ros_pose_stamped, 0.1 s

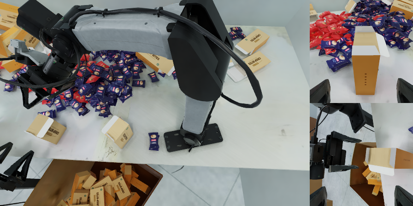R 130 14 218, -36 73 -58, 66 -24 -71, 71. L 35 129 113, 85 -47 -24, -49 -87 0, 72. Camera -121 -246 599, 43 -7 -90, -18 -98 -1
right_pose: {position: {x: 0.1305, y: 0.0137, z: 0.2180}, orientation: {x: -0.787, y: -0.413, z: -0.014, w: 0.458}}
right_gripper: {position: 0.0714}
left_pose: {position: {x: 0.0349, y: 0.1285, z: 0.1134}, orientation: {x: 0.762, y: -0.198, z: 0.597, w: 0.154}}
left_gripper: {position: 0.0719}

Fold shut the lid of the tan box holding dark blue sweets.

right_gripper: {position: 0.0719}
left_pose: {position: {x: 0.0319, y: 0.1286, z: 0.1270}, orientation: {x: 0.751, y: -0.206, z: 0.609, w: 0.151}}
left_gripper: {position: 0.0725}
